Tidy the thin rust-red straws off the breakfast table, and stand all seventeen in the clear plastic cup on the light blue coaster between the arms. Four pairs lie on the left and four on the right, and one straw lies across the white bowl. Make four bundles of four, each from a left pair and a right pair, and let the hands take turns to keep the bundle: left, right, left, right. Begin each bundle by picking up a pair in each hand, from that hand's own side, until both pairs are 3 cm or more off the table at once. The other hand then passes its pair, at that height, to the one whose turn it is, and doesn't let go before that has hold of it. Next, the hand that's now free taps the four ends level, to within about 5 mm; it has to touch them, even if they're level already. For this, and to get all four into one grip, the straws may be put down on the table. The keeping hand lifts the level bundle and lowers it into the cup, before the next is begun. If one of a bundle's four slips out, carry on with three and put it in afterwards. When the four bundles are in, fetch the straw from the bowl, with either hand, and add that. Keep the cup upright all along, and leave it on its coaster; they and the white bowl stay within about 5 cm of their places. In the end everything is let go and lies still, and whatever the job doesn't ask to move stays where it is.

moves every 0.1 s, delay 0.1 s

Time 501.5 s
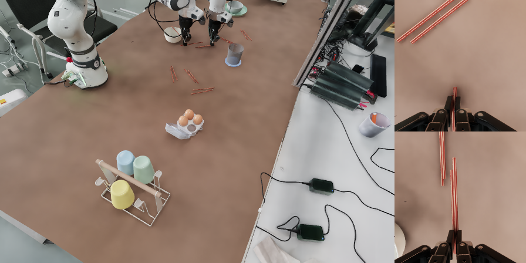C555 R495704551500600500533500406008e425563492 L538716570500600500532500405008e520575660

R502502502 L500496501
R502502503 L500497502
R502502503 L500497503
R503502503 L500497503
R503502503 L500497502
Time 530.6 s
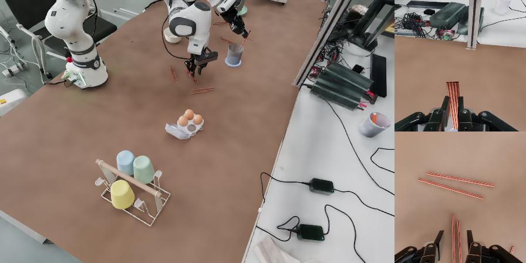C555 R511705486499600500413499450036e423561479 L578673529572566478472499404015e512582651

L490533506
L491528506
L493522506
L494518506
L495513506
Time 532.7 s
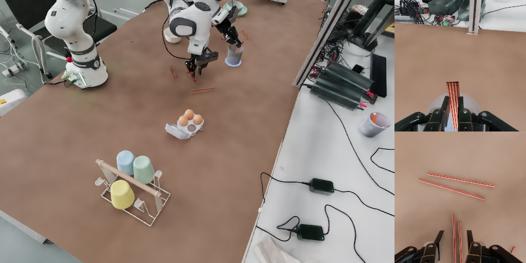C555 R512705486500600500413499450036e424561479 L573688531572566479472499404015e511587648

hold
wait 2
L500501499500500500521
L500501499500500500521
L500500499500500500521
L499499499500500500509
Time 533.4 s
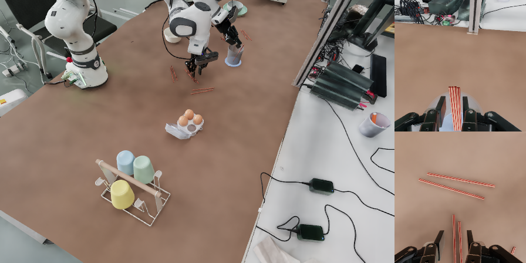C555 R512705486500600500413499450036e424561479 L573688532572566479472500404032e511587648

L497495500
L494490501
L489482503
L485475507501500501500
L478473517503501504500
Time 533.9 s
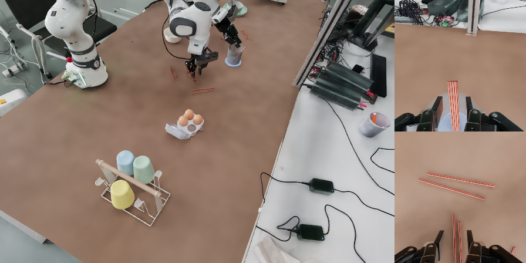C555 R512705486500600500413499450036e424561479 L572686531572566478472499404036e510585649

L473473527505502507500
L468482542509504512500
L465490554512506517500
L465503565514509523500
L468512572514511527500
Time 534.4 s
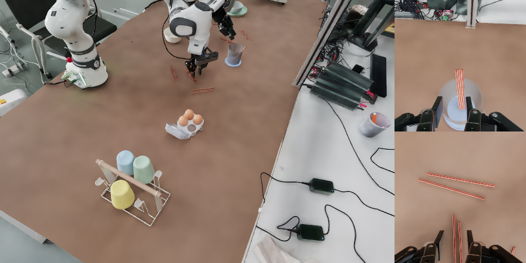C555 R512705486500600500413499450036e424561479 L562679539564574479467501406036e509575657

L475520576514512528500
L481525577514512528500
L488531575513512527500
L493534571512512526500
L500537565511511525500
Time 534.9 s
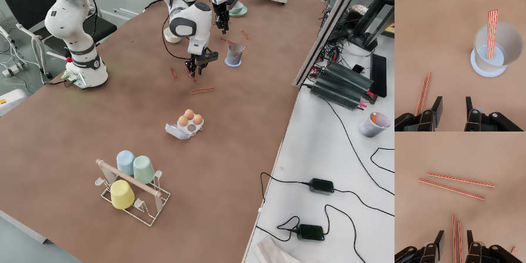C555 R512705486500600500413499450036e424561479 L555689565533594488454505412036e516564671

L504538560510511524500
L506534550508509521500
L505531540506508518500
L502524525504506514500
L498519514502505511500
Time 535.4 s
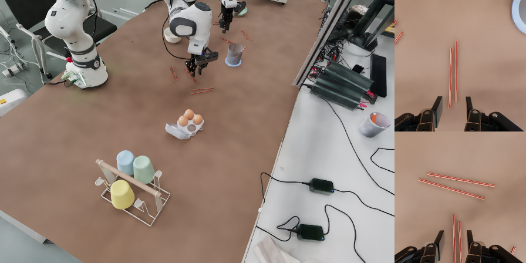C555 R512705486500600500413499450036e424561479 L560702588508600499443504418036e524563677

L495511504501504508500
L493505498500503506500
L493501495500502505500
L493500494500501505500
L495500495500501505500
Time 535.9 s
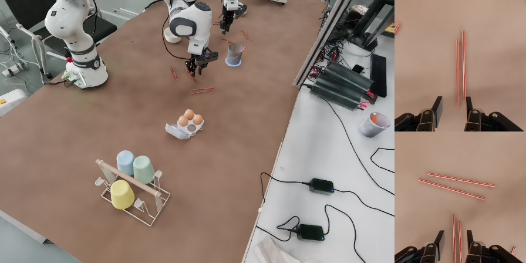C555 R512705486500600500413499450036e424561479 L560706592504600501441503420036e528564677

L495500495500501504500
L498500496500501503500
L499500497
L500501497
L500501498
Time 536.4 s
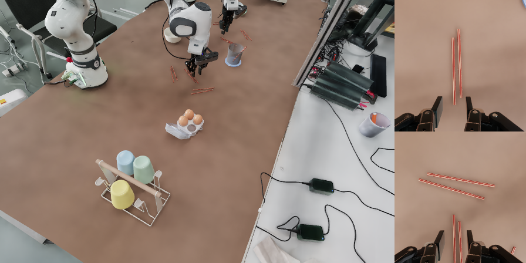C555 R512705486500600500413499450036e424561479 L559706591500600500440500420036e528564677

hold
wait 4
R499502501 L500502501
R499505501 L499504501
R498512503 L498511501
R497519505500499500500 L497518502
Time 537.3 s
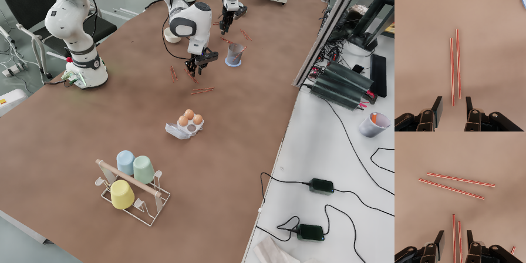C555 R512706486499600500413499450036e424561479 L559707591500600500440500420036e529565677

R498517504 L498516501
R500519504 L499517500
R502518503 L501516498
R502517503 L502515497
R503514502 L504512497498499497500
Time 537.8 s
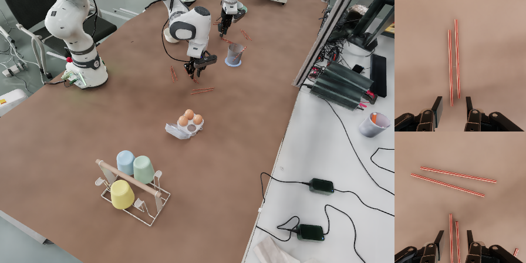C555 R510711487498600500414498450036e427563479 L557712592497600502440500420036e531567675

R503512502 L504511497498500497500
R504512501 L505510497499500496500
R504510501 L505509497499500496500
R504509501 L505507496499500496500
R504508501 L505506496498500496500
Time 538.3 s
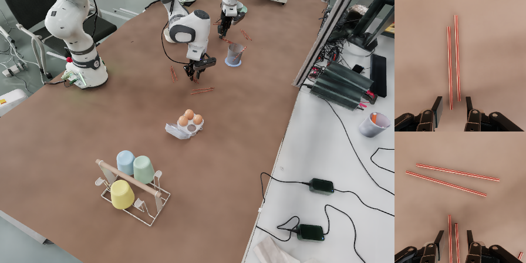C555 R510714488498600501413498450036e429565479 L556715592496600502440499420036e532569674

R505507500 L505506496498500496500
R505507500 L505506496498500496500
R505507500 L505507497499500496500
R505507500 L505507497499500496500
R505507500 L505506497499500496500
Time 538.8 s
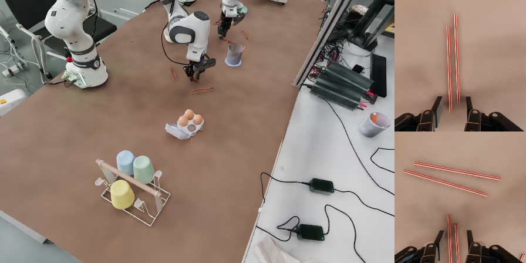C555 R510715488498600501413498450036e429565479 L556716592496600501440499420036e533569673

R505507500 L505506496499500496500
R505506499 L505505496499500496500
R505505499 L505504496498500496500
R506504499 L505503496498500496500
R506504499 L505503497499500495500
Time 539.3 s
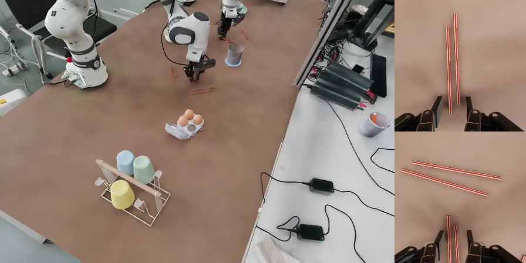C555 R510716488498600501413498450036e430566479 L557717592496600501440499420036e533570673

R506504499 L503503498499499496500
R504504499 L500502499
R503503499
R502502498
R502500498 L500500503
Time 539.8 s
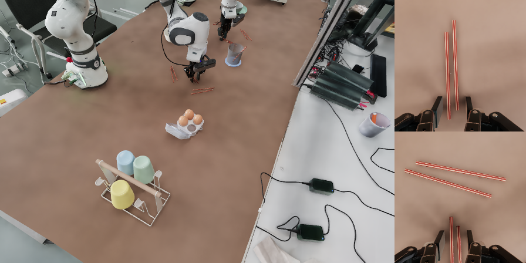C555 R511717488499600500414499449036e430566479 L557717591500600500440500420036e532570672

L500500503
L500500503
L500500503
L500500503
L500500503
L500500503
R499500500500500500472 L500500502500500500471
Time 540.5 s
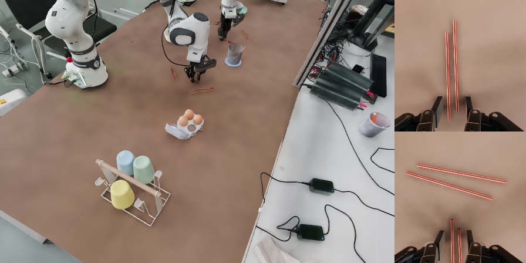C555 R511717488500600500414500449036e431566480 L558717590500600500440500420036e532570672

R499500500500500500472 L500500502501500500471
R500499500500500500472 L500500502501500501472
R498500500500500500487 L498501500501500501487
L497501498
R498500500 L497501498
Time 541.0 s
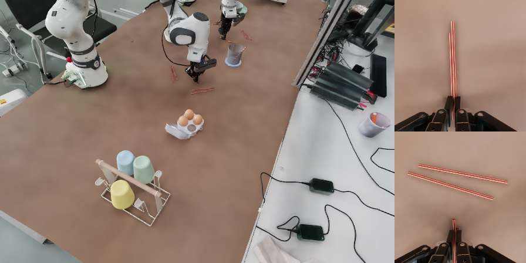C555 R512717488500600500414500449008e431566480 L558717591501600500440500420008e532570672

R498496500 L497498498
R498492500 L497495498
R499483501 L496486498
R499474502 L497477498500501501500
R501466511500503501500 L492468500500505501500
R503461521501505501500 L488461502500509500500
R507465538501509501500 L475461506500518500500
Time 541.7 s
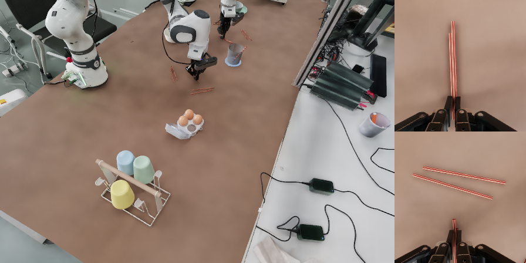C555 R513713489500600499413500450008e429565481 L556715590500600500438500421008e531569673

R510472552501512500500 L464465511500524500500
R514483566501515501500 L451475515500532501500
R517491573502517501500 L444482518501536501500
R520496576502519501500 L442487518500539500500
R523501576502519501500 L443490516499540500500
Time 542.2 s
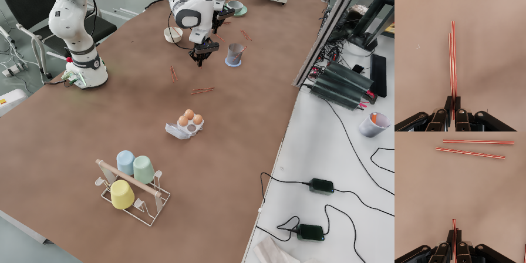C555 R517705509501600499406501466008e427564487 L540708593499600501415500447008e525563678

R524506571502519502500 L451490513498537499500
R524509567501518502500 L460490511498533499500
R522513554501515502500 L474489507498526498500
R520517544501512502500 L484489504498520498500
R515519528501508502500 L495489500497512497500
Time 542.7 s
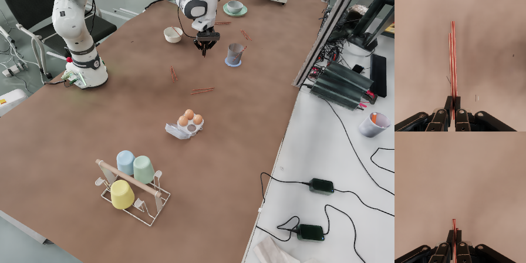C555 R524707534501600499401501487008e433571497 L520708598497600503401498485008e520560680

R511519517501506502500 L501490498497507498500
R507515508501504501500 L505490497497505498500
R505510504 L506490497497504498500
R504506503 L506490497497503498500
R504504503 L506490497497503498500
